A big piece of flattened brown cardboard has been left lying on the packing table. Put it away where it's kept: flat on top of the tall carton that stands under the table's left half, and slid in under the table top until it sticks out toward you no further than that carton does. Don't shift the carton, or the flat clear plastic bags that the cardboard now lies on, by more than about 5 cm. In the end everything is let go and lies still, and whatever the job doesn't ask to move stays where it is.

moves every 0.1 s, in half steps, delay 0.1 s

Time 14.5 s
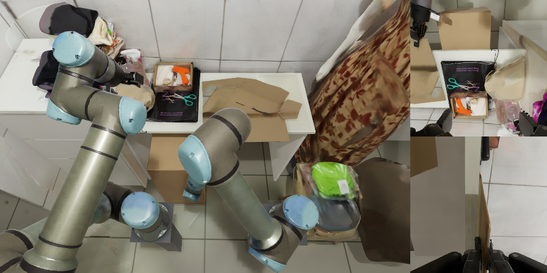C560 R508757404538494592496400495007 L428655397504588548400502506088

hold
R500502500500500502535
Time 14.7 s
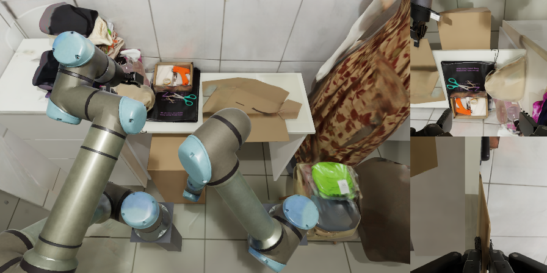C560 R508757404538494592496400495007 L428655397504588548400502506088

R500502500500500502535
R500502500500500500535
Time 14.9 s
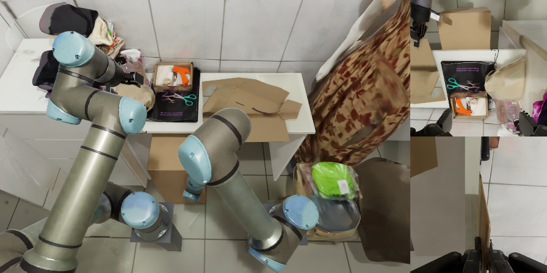C560 R508757404538494592497400495013 L428655397504588548400502506088

R500500500500500500523
R518500496500500500511
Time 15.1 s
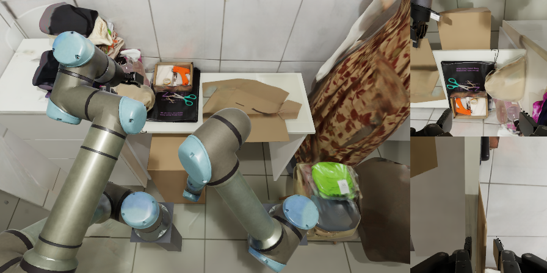C560 R508757404538494592497400495042 L428655397504588548400502506088

R537500490
R575498489500498500500
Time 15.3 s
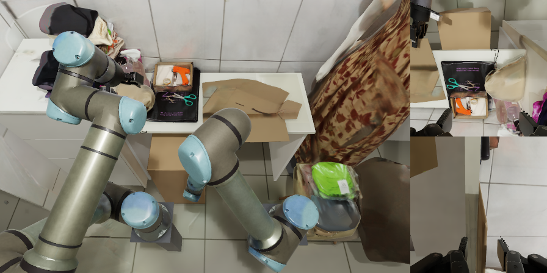C560 R511758403538494592497400495042 L428655397504588548400502506088

R595496489
R614496493500496502500
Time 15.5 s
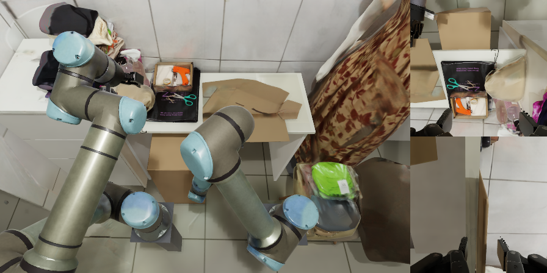C560 R519757402537494593497400495042 L428655397504588548400502506088

R612496497
R615496501500496502500
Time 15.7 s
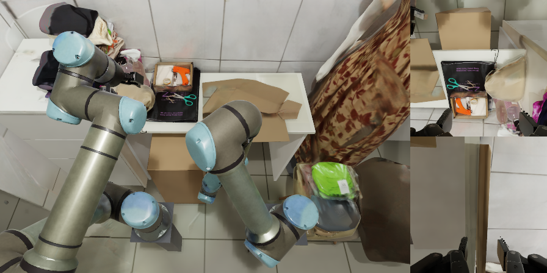C560 R529757402536494593498400495042 L428655397504588548400502506088

R613496503
R613496507500494502500
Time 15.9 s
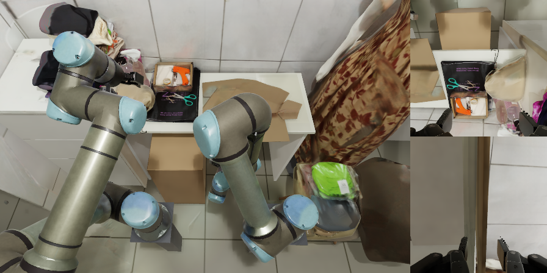C560 R539756402535494593498400494042 L428655397504588548400502506088

R611498509500494502500
R591500509500492502500
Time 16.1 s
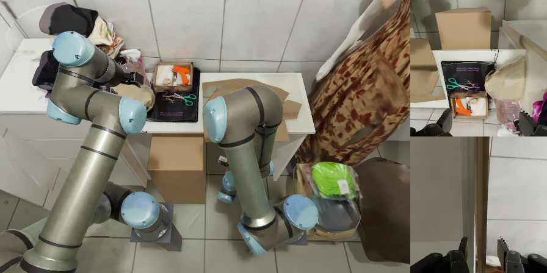C560 R549756403533494594499400494042 L428655397504588548400502506088

R571500509498494500500
R541500506
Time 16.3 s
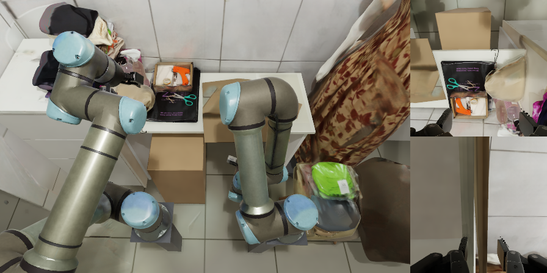C560 R556756404531494595500400494042 L428655397504588548400502506088

R526500503500496500500
R510502501
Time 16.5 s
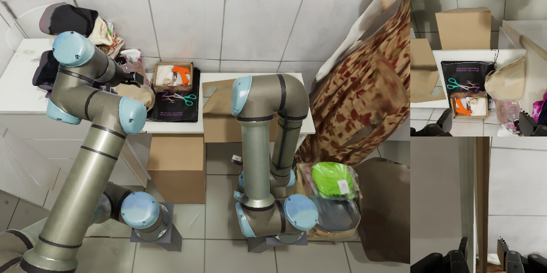C560 R558756405530495595500400494042 L428655397504588548400502506088

R506502499
hold
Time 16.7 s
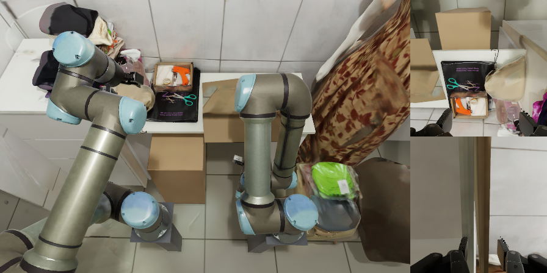C560 R559756405529494595500400494042 L428655397504588548400502506088

hold
hold
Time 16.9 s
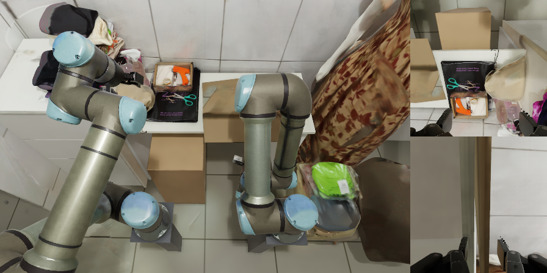C560 R559756405529494595500400494042 L428655397504588548400502506088

hold
R500500500500500500460
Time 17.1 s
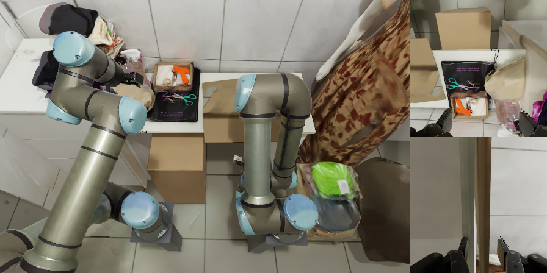C560 R559756405529494595500400494042 L428655397504588548400502506088

R500500500500500500460
R500500500500500500460
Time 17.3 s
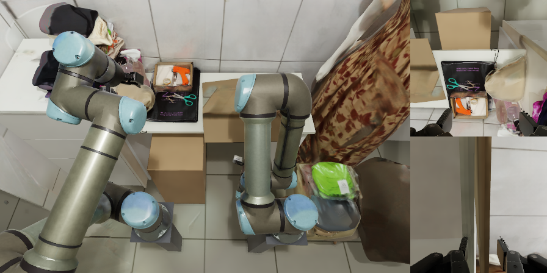C560 R559756405529494595500400494026 L428655397504588548400502506088

R500500500500500500475
R500498500500500500489
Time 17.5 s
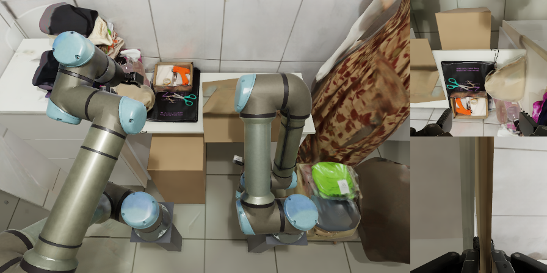C560 R559756404529494595500400494010 L428655397504588548400502506088

R500498500500500500490
R500498500500500500490
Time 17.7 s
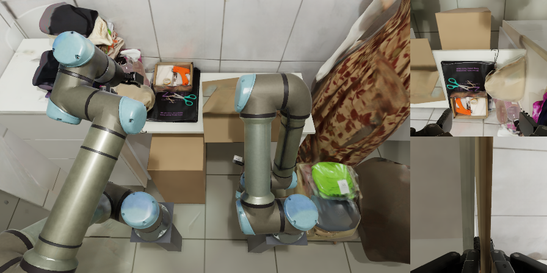C560 R559756404529495595500400494010 L428655397504588548400502506088

R500500500500500500490
hold
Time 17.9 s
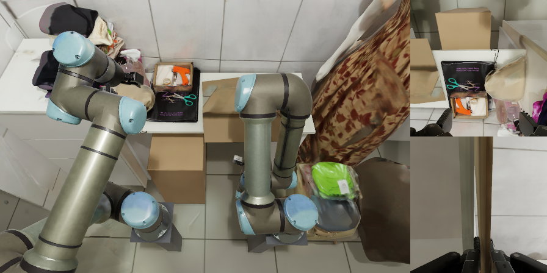C560 R559756404529495595500400494010 L428655397504588548400502506088

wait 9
R500492500
R500484500
R498470496
R495462492
